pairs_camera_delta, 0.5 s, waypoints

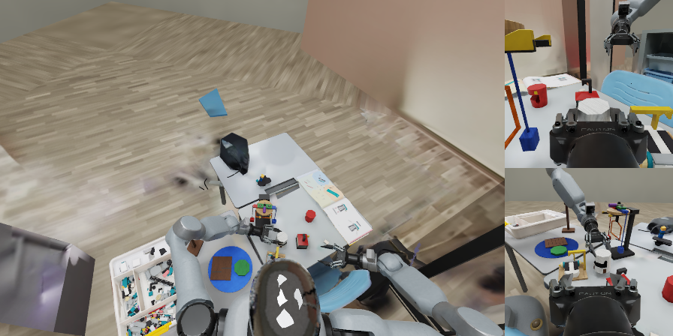R 333 418 1126, -85 2 52, 35 -72 60, 73. L 159 379 1259, 95 27 14, -13 77 -63, 57. Camera 1292, 1 -64 -77

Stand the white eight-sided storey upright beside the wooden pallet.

R: rotation rx=+0.0 ry=-0.1 rz=-0.1 grip=+1 | L: position x=+0 y=+13 z=+12 rotation rx=+0.4 ry=-0.5 rz=+0.9 grip=-41
